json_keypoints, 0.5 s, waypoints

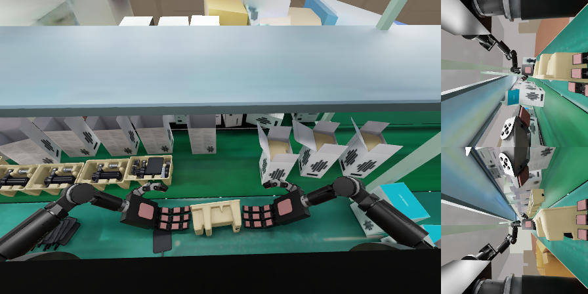R 448 -188 175, 77 57 -29, -64 71 -30, 117, tips -38 84 167, 68 207 223, 64 234 198, 64 253 167. L 445 193 174, 80 -56 -23, 60 72 34, 117, tips -33 -92 163, 51 -216 211, 53 -240 183, 51 -260 151. Base. Camera 114 -1 938, 61 -2 -79, -3 -100 1
{"right": {"points": [355.9, -256.8, 209.4, 491.9, -236.5, 196.0, 404.4, -139.7, 154.3], "thumb": [-38.1, 84.2, 166.5], "index": [68.0, 206.6, 223.3], "middle": [64.3, 233.5, 198.2], "ring": [63.6, 253.2, 166.6]}, "left": {"points": [349.0, 259.4, 201.5, 486.1, 242.2, 197.4, 403.4, 143.0, 150.5], "thumb": [-32.6, -92.1, 163.2], "index": [50.8, -216.4, 210.8], "middle": [52.7, -240.5, 182.7], "ring": [50.9, -259.6, 151.3]}, "base": [0.0, 0.0, 0.000]}

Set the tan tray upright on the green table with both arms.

{"right": {"points": [346.7, -259.1, 208.5, 482.2, -232.1, 208.1, 394.3, -139.6, 158.2], "thumb": [-38.2, 84.1, 166.5], "index": [67.2, 206.1, 222.9], "middle": [64.3, 233.3, 198.1], "ring": [63.6, 252.8, 166.2]}, "left": {"points": [317.9, 253.5, 201.1, 455.4, 242.3, 209.7, 382.1, 140.3, 154.2], "thumb": [-31.9, -92.9, 162.1], "index": [50.6, -216.3, 210.7], "ring": [51.0, -258.7, 150.6]}}
